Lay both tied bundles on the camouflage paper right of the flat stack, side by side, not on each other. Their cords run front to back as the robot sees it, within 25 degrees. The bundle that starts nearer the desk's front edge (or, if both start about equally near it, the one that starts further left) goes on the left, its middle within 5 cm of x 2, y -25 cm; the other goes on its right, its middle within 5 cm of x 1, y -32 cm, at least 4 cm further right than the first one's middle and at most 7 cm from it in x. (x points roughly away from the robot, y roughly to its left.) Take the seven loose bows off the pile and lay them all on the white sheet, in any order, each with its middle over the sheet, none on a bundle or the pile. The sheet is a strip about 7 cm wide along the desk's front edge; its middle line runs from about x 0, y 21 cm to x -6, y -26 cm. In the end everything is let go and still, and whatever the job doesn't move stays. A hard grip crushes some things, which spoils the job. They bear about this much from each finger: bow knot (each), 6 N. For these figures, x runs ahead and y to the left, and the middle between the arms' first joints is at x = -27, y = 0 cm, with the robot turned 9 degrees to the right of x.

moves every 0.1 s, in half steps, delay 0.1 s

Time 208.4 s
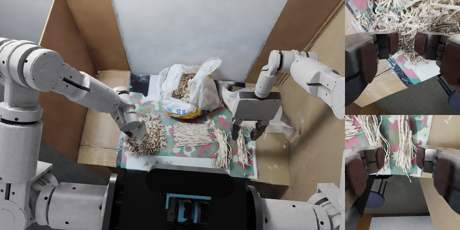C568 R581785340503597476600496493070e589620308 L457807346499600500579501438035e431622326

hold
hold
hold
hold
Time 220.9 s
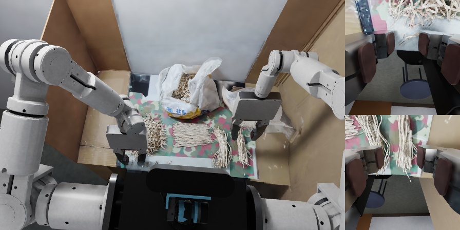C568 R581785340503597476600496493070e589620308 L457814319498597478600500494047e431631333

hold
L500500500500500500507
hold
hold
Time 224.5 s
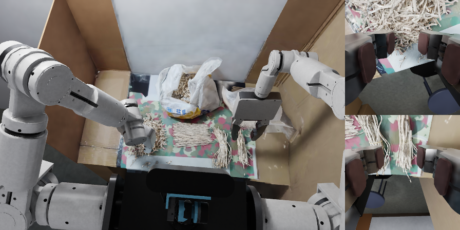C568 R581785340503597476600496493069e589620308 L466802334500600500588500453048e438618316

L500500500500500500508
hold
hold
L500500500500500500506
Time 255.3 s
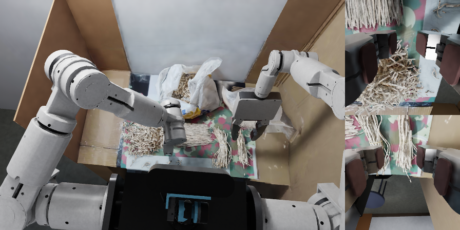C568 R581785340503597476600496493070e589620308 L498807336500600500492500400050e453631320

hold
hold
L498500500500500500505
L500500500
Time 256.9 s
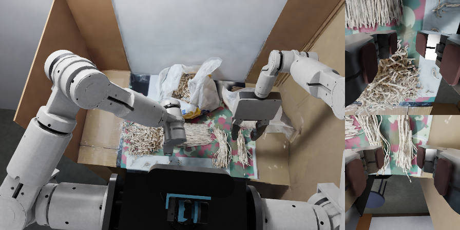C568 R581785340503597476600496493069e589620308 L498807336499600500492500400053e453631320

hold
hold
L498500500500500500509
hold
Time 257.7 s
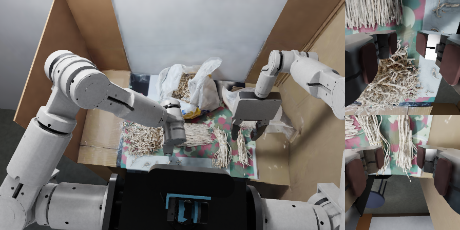C568 R581785340503597476600496493070e589620308 L498807336500600500492500400052e453631320

hold
hold
L500500500500500500507
hold
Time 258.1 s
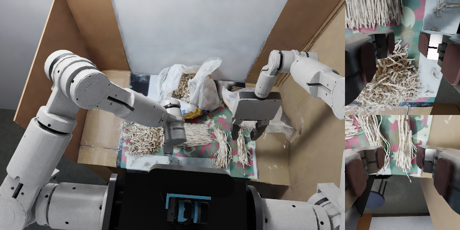C568 R581785340503597476600496493070e589620308 L498807336500600500492500400049e453631320

hold
L500500500500500500509
hold
hold
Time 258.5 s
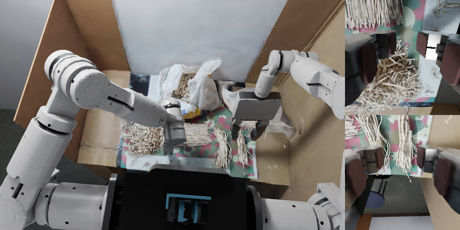C568 R581785340503597476600496493070e589620308 L498807336500600500491500400050e453631320

L500500500500500500507
L502506500
L502512500
L504524498
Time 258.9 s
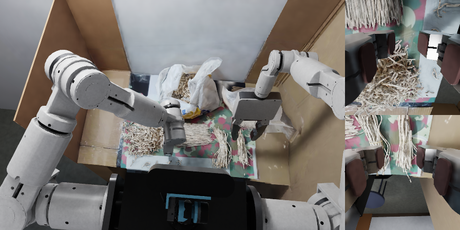C568 R581785340503597476600496493070e589620308 L498808336500600500492500400048e454633322

L506536497
L500528496500502500506
L494514497
L486504499
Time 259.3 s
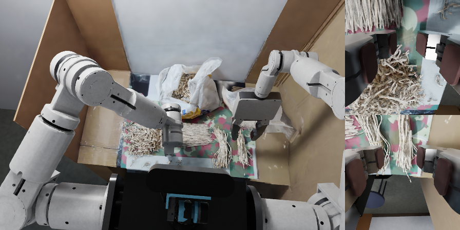C568 R581785340503597476600496493070e589620308 L498813335500600500491500400047e453635324

L480500502500500500506e481498514
L484500497e483498513
L491500491498500500506
L493500485
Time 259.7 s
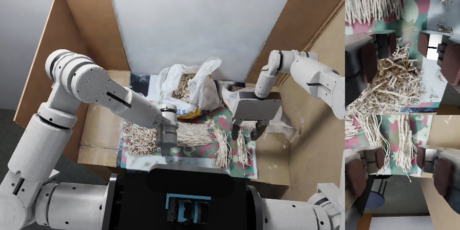C568 R581785340503597476600496493069e589620308 L495813335500600500491500400047e452635325

L492500483500500500506
L492500481
L496500480
L496500482500500500507
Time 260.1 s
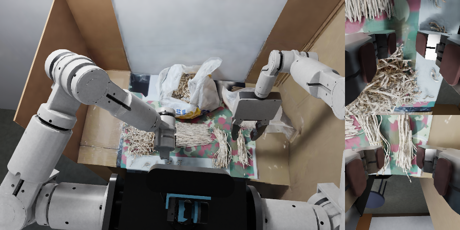C568 R581785340503597476600496493070e589620308 L495813331500600500491500400051e453634323

L496500480
L498500482500500500505
L499500488e496500502
L507500493e495504510
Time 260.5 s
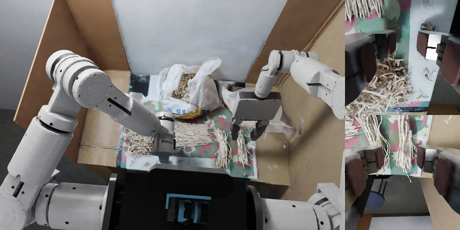C568 R581785340503597476600496493069e589620308 L494813328500600500491500400043e454633322

L514500497500500500508
L510482499
L504464502500500500505
L499468510500500500506
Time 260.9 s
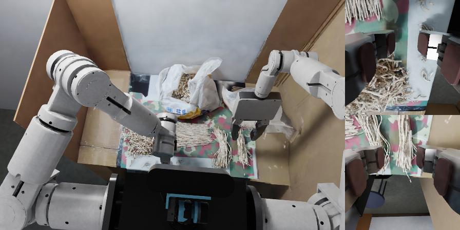C568 R581785340503597476600496493070e589620308 L495809328499600500491500400050e451632323

L495480516500500500506
L483490532500500500510
L474496544500500500509e459504534
L481498534e466504529
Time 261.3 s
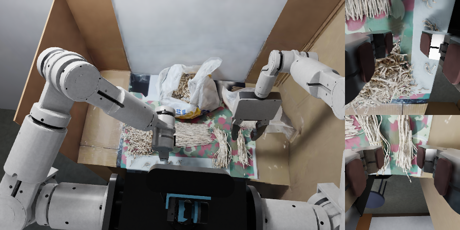C568 R581785340503597476600496493070e589620308 L492807334499600500491500400058e446631326

L488498519500498498508
L495498510
L496500504
L500500500500500500505
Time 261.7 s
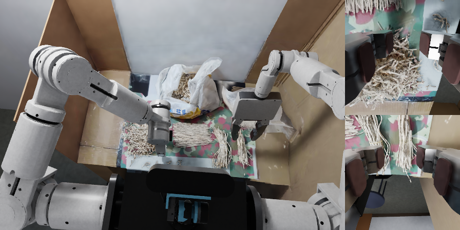C568 R581785340503597476600496493070e589620308 L491807336500600500492500400057e443631328

hold
L500500500500500500507
hold
hold
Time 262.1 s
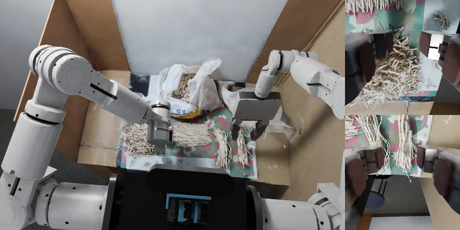C568 R581785340503597476600496493069e589620308 L491807336500600500492500400053e443631328

L500500500500500500508
hold
hold
L500500500500500500506
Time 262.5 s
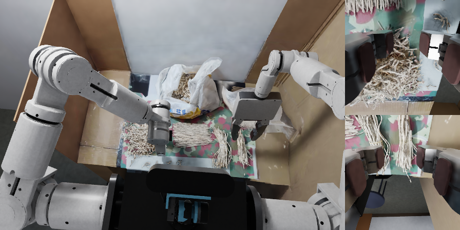C568 R581785340503597476600496493070e589620308 L491807336500600500492500400061e443631328

hold
L500500500500500500507
hold
hold
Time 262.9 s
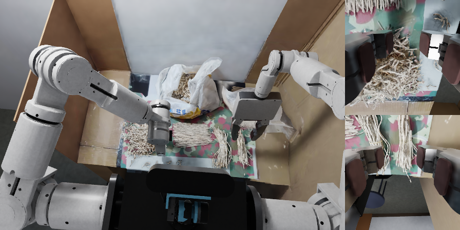C568 R581785340503597476600496493069e589620308 L491807336500600500492500400053e443631328

L500500500500500500509
hold
hold
hold
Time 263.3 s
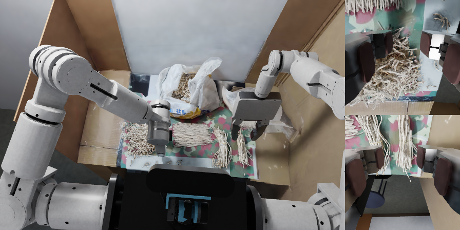C568 R581785340503597476600496493070e589620308 L491807336500600500492500400057e443631328

hold
L500500500500500500507
hold
hold
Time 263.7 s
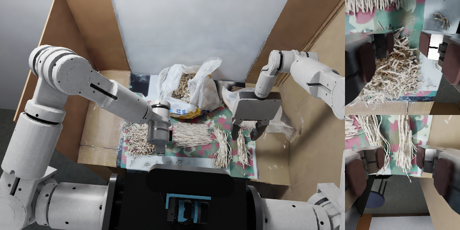C568 R581785340503597476600496493070e589620308 L491807336500600500492500400054e443631328

L500500500500500500508
hold
L500500500500500500505
hold
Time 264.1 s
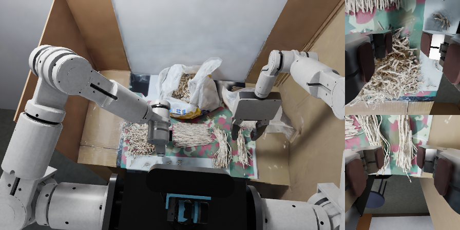C568 R581785340503597476600496493069e589620308 L491807336500600500492500400060e443631328

hold
L500500500500502500508
hold
hold
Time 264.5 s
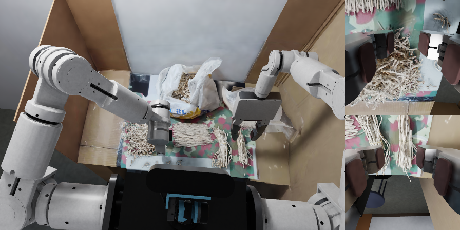C568 R581785340503597476600496493070e589620308 L491807336500600500491500400060e443631328

hold
hold
L500500500500500500508
hold
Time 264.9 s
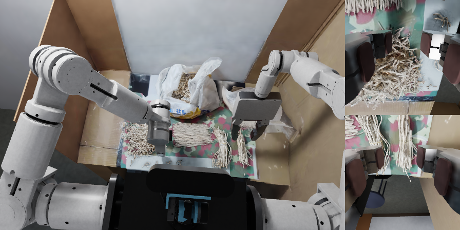C568 R581785340503597476600496493069e589620308 L491807336500600500491500400058e443631328

hold
L500500500500500500508
hold
hold
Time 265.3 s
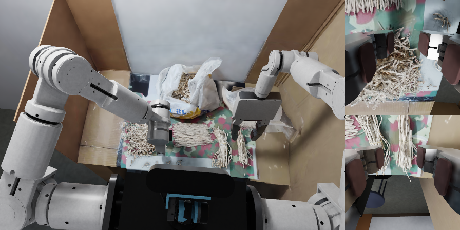C568 R581785340503597476600496493069e589620308 L491807336500600500491500400061e443631328

hold
hold
L500500500500500500508
hold
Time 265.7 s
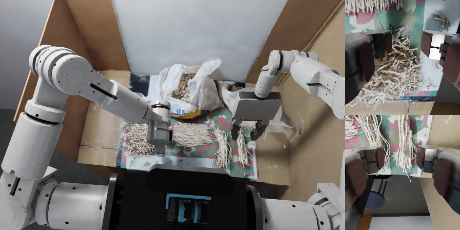C568 R581785340503597476600496493070e589620308 L491807336500600500491500400057e443631328

hold
L500500500500500500506
hold
L500500500500500500505
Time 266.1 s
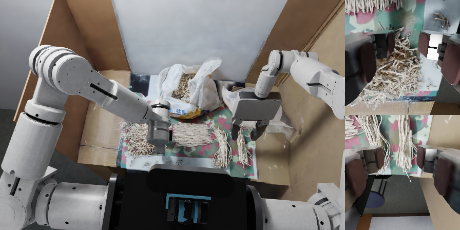C568 R581785340503597476600496493069e589620308 L491807336500600500491500400060e443631328

hold
hold
L500500500500500500508
hold
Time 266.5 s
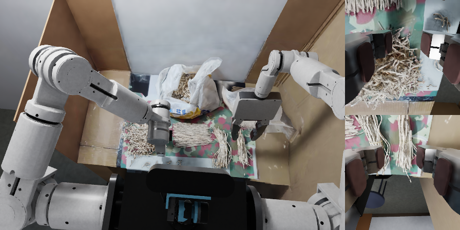C568 R581785340503597476600496493070e589620308 L491807336500600500491500400056e443631328

hold
L500500500500500500505
hold
L500500500500500500506
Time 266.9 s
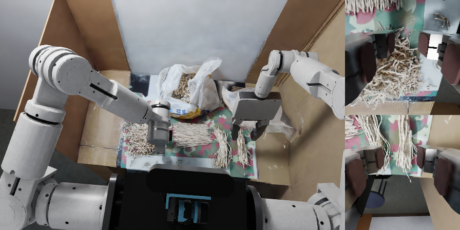C568 R581785340503597476600496493069e589620308 L491807336500600500491500400062e443631328

hold
hold
L500500500500500500509
hold
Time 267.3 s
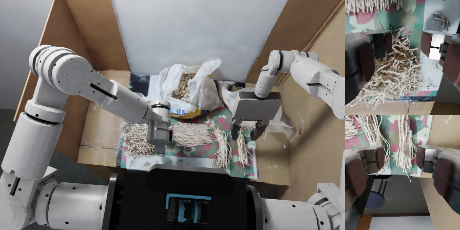C568 R581785340503597476600496493070e589620308 L491807336500600500491500400054e443631328

hold
hold
hold
L500500500500500502507
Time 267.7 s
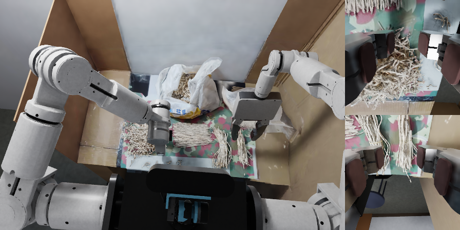C568 R581785340503597476600496493070e589620308 L490807336500600500491500400060e443631328

hold
hold
L500500500500500500508
hold
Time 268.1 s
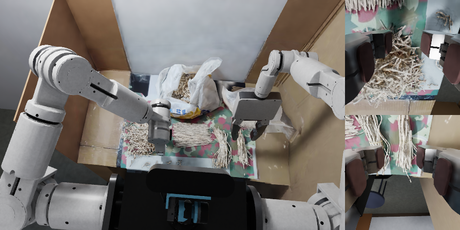C568 R581785340503597476600496493070e589620308 L490807337499600500492500400056e443631328

hold
hold
hold
L500500500500500500507
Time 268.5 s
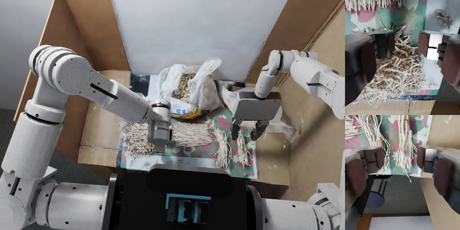C568 R581785340503597476600496493069e589620308 L490807337499600500492500400062e443631328

hold
hold
L500500500500500500509
hold
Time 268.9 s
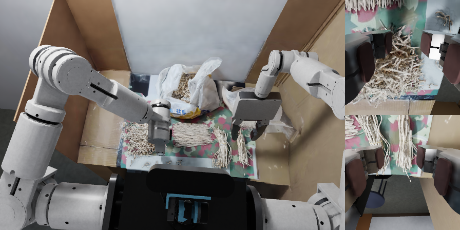C568 R581785340503597476600496493070e589620308 L490807337499600500492500400055e443631328

hold
hold
hold
L500500500500500500507
